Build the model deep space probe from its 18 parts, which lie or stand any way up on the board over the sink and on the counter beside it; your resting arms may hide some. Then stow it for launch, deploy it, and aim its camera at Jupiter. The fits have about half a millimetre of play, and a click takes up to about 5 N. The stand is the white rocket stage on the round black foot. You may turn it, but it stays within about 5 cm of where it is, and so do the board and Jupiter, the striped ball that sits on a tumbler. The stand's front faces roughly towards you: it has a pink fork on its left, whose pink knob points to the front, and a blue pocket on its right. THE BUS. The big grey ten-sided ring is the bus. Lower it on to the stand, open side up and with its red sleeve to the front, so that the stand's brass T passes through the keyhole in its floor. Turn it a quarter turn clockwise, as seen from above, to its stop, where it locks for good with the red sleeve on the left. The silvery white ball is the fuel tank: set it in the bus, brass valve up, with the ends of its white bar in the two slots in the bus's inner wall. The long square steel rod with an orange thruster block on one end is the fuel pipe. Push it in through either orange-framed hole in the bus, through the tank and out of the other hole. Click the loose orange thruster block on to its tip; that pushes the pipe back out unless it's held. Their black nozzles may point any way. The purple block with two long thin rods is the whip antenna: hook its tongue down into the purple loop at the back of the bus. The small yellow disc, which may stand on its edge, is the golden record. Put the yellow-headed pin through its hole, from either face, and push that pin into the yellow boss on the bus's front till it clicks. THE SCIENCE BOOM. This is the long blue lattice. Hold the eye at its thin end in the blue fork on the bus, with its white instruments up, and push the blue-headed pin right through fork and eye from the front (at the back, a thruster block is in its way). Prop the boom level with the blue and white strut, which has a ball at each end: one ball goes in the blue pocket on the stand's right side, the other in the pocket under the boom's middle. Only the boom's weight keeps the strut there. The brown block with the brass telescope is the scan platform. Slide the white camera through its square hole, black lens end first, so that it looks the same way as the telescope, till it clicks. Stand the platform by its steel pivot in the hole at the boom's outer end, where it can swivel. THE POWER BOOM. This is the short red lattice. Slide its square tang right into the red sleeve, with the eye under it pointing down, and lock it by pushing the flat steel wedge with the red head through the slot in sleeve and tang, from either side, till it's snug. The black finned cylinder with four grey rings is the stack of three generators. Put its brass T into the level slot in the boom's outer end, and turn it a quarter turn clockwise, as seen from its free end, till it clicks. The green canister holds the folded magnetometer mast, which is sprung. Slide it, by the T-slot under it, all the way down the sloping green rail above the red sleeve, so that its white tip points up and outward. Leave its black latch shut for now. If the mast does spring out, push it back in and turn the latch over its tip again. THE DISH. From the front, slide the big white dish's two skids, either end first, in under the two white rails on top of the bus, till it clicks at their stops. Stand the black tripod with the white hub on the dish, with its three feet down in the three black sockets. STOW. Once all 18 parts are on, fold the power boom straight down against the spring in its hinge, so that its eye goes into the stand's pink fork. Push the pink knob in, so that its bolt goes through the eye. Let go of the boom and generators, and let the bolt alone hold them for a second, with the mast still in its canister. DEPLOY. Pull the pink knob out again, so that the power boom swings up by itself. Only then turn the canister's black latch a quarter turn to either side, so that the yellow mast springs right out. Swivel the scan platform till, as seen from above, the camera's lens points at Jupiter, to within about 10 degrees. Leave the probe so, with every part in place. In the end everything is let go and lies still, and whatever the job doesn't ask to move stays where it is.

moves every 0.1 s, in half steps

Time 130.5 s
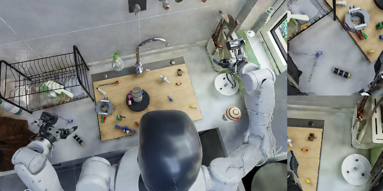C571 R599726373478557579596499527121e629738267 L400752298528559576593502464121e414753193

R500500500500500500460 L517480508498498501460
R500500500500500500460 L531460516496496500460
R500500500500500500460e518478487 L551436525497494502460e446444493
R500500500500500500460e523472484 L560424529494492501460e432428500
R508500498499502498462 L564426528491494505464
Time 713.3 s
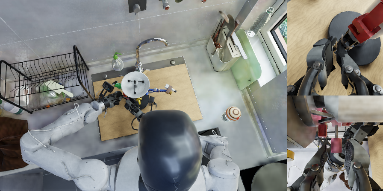C571 R471776332436499577499600500029e591772264 L466796345568547556572469438000e386713263

L516506495498502497500
L517502497
L515502498501500497500
L509502499
L505500497
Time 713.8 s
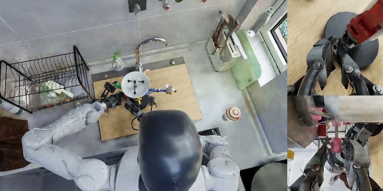C571 R471776332436499577499600500029e591772264 L469796345569546556572468438000e387714265

L503500498
hold
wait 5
R500500500500500500471
R500500500500500500471
R500500500500500500483
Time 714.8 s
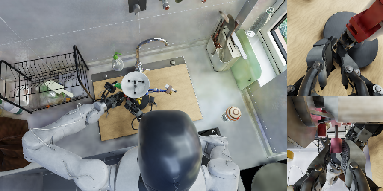C571 R471776332436500577499600500017e590772264 L469797344569546556572468438000e387714265

R500500500500500500484
R500500500500500500484
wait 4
R500500504
R502500511
R501500513
R501500513
R501500509
R500500504
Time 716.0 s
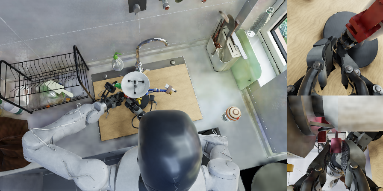C571 R471776334436500577499600500017e590772265 L469797344569546556571468438000e387714265

hold
hold
R500500504
R501500506
R501500509
R502500511
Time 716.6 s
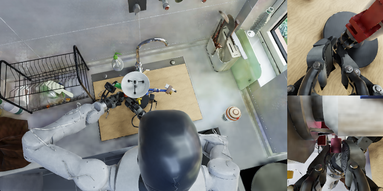C571 R471776335436500577499600500017e590772265 L469797344569546556571468438000e387714265

R501500506
hold
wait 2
R501500502500500500514 L487498501
R501500502500500500508 L473498502
R501500502500500500505 L474500504
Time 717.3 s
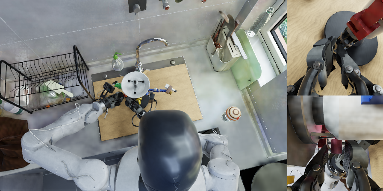C571 R472776336436499577499600500025e590772266 L467796344570546555571467438000e386714264

L486502504
L494502501
L494502501
L494502501
L494502501
hold
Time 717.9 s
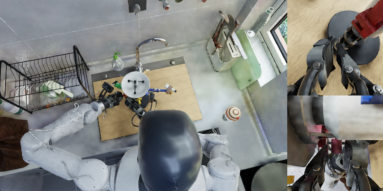C571 R472776336436499577499600500024e590772266 L466796345569546556571468438000e386713262

hold
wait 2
L486486485496498505500
L473470467493496511500
L461448451493494516500
L453436442491492520500
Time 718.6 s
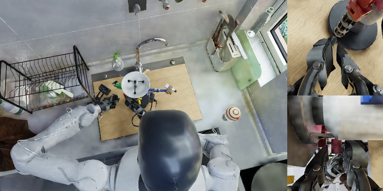C571 R472776336436499577499600500024e590772266 L458791336562557554577472442000e382709251

L449428440492492521500
L452424441494492520500
L458426451494492525500
L467426462496492528500
L489426483499494533500
